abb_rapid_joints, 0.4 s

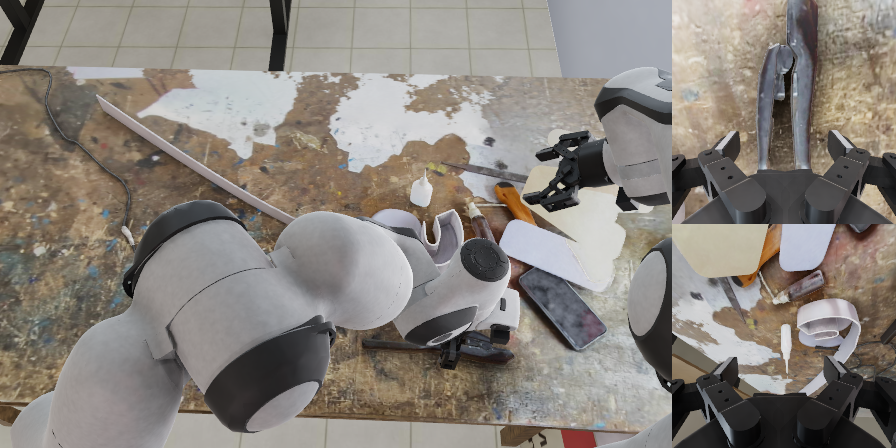R joints -1 6 -12 -132 58 131 8, 547 -313 207, 28 58 -77, -94 34 -9, 85. L joints -51 29 -6 -124 6 153 -8, 308 -171 30, 0 0 -100, -99 14 0, 85. Camera -49 10 1079, 49 3 -87, 4 -100 -1
T_ROB_R: MoveAbsJ [-0.5,5.6,-12.5,-132.1,58.1,130.6,7.6], vmax, fine, tool0;
T_ROB_R: g_MoveTo 84.8;
T_ROB_L: MoveAbsJ [-50.7,29.1,-5.6,-123.8,6.1,152.5,-8.3], vmax, fine, tool0;
T_ROB_L: g_MoveTo 85.0;

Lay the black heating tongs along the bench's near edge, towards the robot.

T_ROB_R: g_MoveTo 85.0;
T_ROB_L: MoveAbsJ [-49.7,20.6,-7.0,-125.1,4.3,145.4,-7.1], vmax, fine, tool0;
T_ROB_L: g_MoveTo 84.7;
